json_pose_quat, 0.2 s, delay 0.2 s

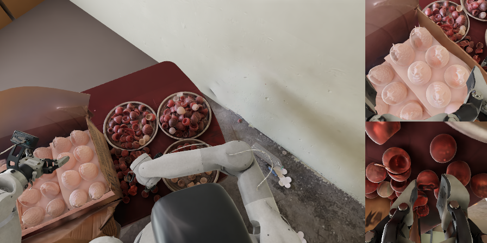R 288 165 34, 3 13 -99, -76 -64 -11, 27. L 360 439 342, 75 -30 -58, -39 -92 -2, 126. Camera 43 17 1169, 42 -3 -91, -9 -100 -1
{"right": {"position": [0.288, 0.165, 0.034], "rotation": [0.067, -0.905, 0.421, 0.012], "gripper": 0.027}, "left": {"position": [0.360, 0.439, 0.342], "rotation": [0.082, 0.872, -0.179, 0.449], "gripper": 0.126}}

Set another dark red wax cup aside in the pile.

{"right": {"position": [0.288, 0.165, 0.033], "rotation": [0.067, -0.904, 0.421, 0.012], "gripper": 0.042}}
